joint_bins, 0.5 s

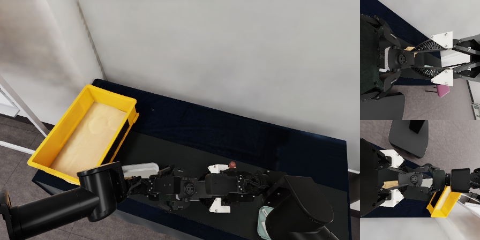R joints -39 -34 64 -100 13 29 60, 449 31 214, 8 48 -87, 92 29 25, 52. L joints -22 45 -61 -94 14 15 -20, 444 70 192, 38 -63 -68, -92 -29 -25, 76. Camera 179 20 1058, 51 17 -84, 31 -95 0

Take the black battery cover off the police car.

129 133 130 136 130 125 125 160 128 128 128 128 128 128 128 110
